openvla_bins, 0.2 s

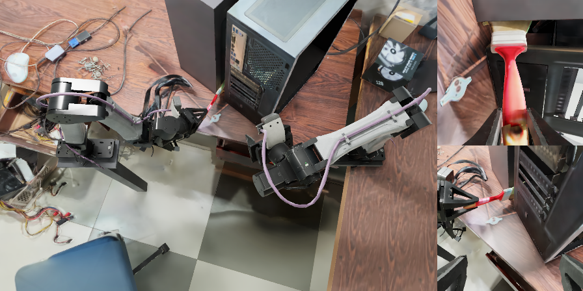R 119 -37 806, -38 -58 72, 90 -42 13, 74. L -53 -112 979, 74 -48 48, 25 -46 -85, 19. Camera 979, -1 -30 -95

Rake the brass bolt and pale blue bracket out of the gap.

128 128 128 128 128 128 214 124 133 127 129 126 129 0
